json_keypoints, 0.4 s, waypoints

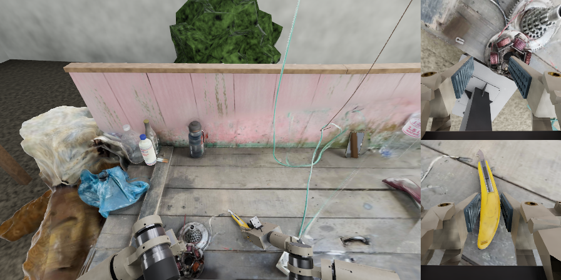R 497 -146 32, 55 28 -79, 46 -89 1, 26. L 352 124 118, 13 -1 -99, 50 -86 7, 46. Base. Camera 124 0 827, 75 0 -66, 0 -100 0
{"right": {"points": [430.9, -179.8, 126.6, 486.3, -126.0, 31.8, 507.4, -166.6, 32.2]}, "left": {"points": [336.1, 124.4, 237.0, 368.4, 94.9, 120.4, 335.0, 152.1, 115.6]}, "base": [0.0, 0.0, 0.000]}

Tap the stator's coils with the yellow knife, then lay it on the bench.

{"right": {"points": [431.0, -179.2, 123.4, 492.3, -136.8, 28.8, 501.5, -154.6, 29.0]}, "left": {"points": [336.0, 126.2, 240.6, 368.4, 96.5, 124.0, 334.9, 154.2, 119.2]}, "base": [-0.1, -0.2, 0.000]}
